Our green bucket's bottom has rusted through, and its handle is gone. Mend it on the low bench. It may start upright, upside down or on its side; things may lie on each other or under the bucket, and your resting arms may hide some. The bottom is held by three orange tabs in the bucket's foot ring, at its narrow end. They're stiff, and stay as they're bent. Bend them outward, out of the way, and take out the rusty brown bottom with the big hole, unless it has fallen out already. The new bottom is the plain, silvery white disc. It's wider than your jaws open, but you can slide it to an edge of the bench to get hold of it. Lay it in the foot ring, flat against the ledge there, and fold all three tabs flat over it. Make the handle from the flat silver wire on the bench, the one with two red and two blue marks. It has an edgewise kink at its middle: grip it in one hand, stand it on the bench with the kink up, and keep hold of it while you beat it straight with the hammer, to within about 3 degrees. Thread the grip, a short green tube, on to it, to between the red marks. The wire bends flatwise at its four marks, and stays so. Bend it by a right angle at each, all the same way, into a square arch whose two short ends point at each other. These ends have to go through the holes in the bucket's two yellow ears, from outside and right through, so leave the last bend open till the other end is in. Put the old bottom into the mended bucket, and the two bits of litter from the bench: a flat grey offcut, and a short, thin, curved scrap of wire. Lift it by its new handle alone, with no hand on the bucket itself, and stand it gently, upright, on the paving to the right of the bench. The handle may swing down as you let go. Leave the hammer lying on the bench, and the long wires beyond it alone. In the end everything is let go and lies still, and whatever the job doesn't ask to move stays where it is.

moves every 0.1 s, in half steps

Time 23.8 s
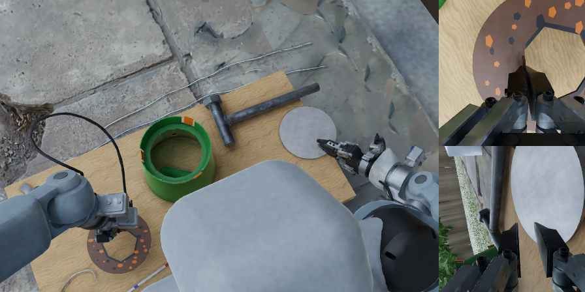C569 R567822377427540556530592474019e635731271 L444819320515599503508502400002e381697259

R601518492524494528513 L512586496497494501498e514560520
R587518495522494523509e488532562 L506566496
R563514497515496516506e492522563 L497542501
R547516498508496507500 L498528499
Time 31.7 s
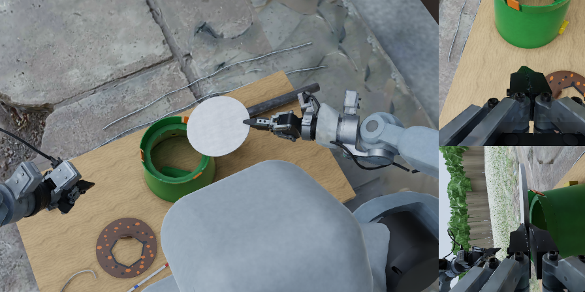C569 R513783373405526517527596500005e640715308 L434787339547579540565500424000e380694226

R385490471503484503496
R399490474502486505496
R412488479502488505496
R436492488501492503496e472532524
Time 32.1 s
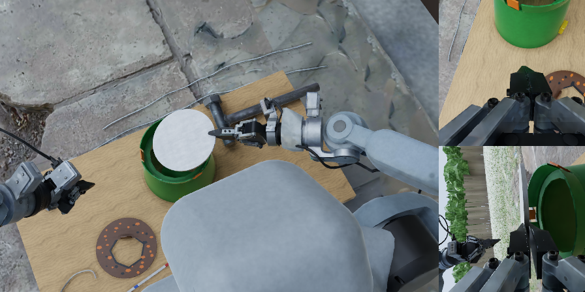C569 R495784367404526508526596503005e633730309 L434787339547579540565500424000e380694226

R456490493501494503496e482514527
R478490501
R490490505
R496492505
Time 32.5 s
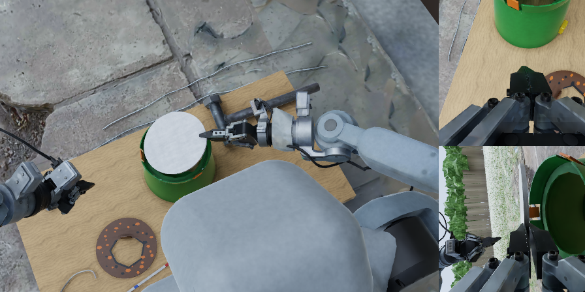C569 R491784366404526506527596504005e631732312 L434787339547579540565500424000e380694226

R496490505
R494490504
R495490502
R495490502
R497490503
R497490503
R497490503
R496490505
R496490505
R497490503
R497492503
R497492503
R497492503
R497492503
R497492503
R497492503
R499494502
R499496502
